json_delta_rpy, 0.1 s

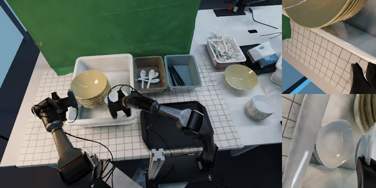R 286 140 193, 38 39 -84, 82 29 50, 3. L 268 417 255, 50 12 -86, -81 -28 -51, 16. Camera -159 42 990, 54 -3 -84, -7 -100 -2

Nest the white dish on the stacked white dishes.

{"right": {"position": {"x": 0.7, "y": 0.8, "z": -6.2}, "rotation": {"roll": -0.4, "pitch": 1.2, "yaw": -0.1}, "grip": 0.00}}
